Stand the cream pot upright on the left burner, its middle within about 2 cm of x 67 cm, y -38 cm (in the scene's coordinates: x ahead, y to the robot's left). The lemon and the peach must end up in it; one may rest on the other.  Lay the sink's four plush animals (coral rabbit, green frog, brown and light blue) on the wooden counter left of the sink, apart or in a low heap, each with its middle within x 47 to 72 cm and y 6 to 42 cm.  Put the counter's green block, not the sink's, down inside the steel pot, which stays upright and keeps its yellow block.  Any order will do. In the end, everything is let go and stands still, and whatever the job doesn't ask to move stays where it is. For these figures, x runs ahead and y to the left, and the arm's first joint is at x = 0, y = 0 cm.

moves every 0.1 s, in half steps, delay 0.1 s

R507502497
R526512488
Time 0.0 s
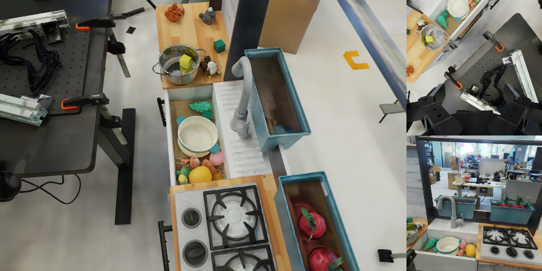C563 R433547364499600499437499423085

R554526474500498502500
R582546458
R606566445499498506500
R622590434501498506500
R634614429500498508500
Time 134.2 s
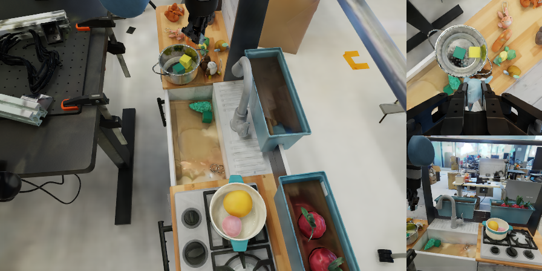C563 R500627396494599515553490584017

R464592748477500494490
R449586733480502491490
R444572692484500490490
R458548626489500493490
R480522557
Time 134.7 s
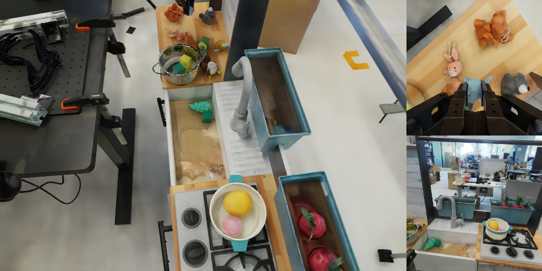C563 R489644444500600500552500585017

R497508514
hold
hold
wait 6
R502530499
R502588499
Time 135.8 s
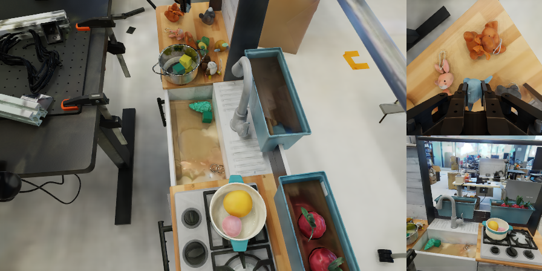C563 R489646445500600499553500585017

R500614498
R500576500
R500522500
hold
hold
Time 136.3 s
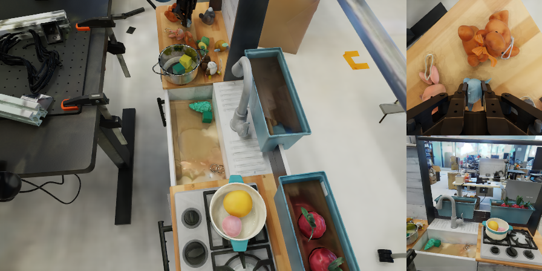C563 R489661445500600499553501585017

hold
R500500500500500500524
R500502500500500500524
R500502500500500500524
R500502500500500500515
R500490500
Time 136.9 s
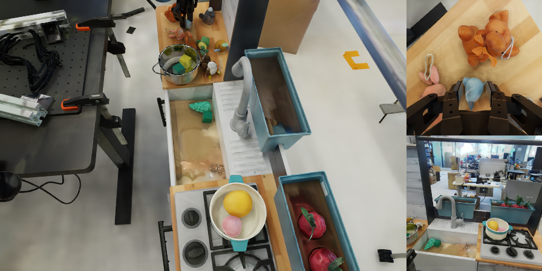C563 R489661445500600499553501585040

R500478500
R500470500
R500468500
R500466500
R500464500
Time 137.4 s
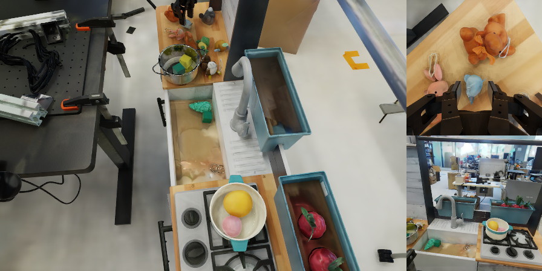C563 R489656445500600499553501585040

R500474500
R500486500
R500494500
R500494500
hold
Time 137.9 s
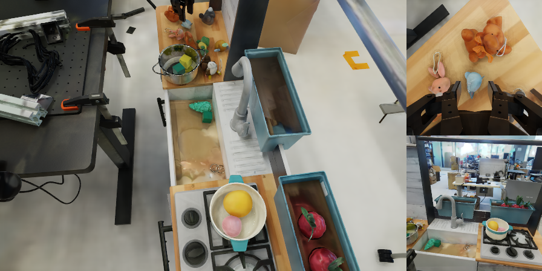C563 R489653445500600499553501585040

hold
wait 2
R504466491
R507394471
R506330450
R501340451
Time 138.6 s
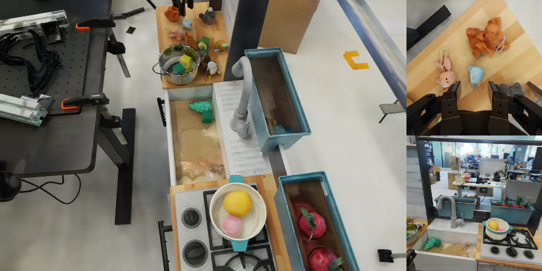C563 R489637441500600499553501585040

R499414471
R500476492
hold
hold
hold
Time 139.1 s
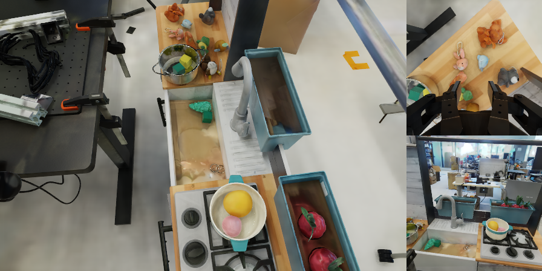C563 R489626438500600499553501585040

hold
hold
hold
hold
hold
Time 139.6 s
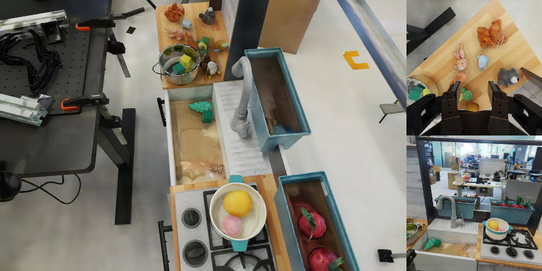C563 R489626438500600499553501585040

hold
hold
hold
hold
hold
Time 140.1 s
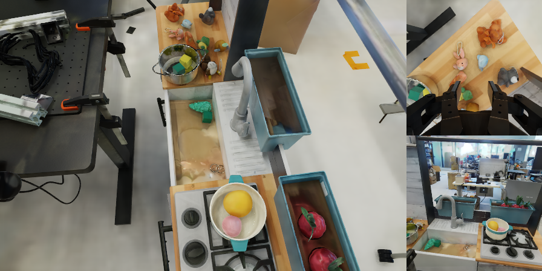C563 R489626438500600499553501585040

done
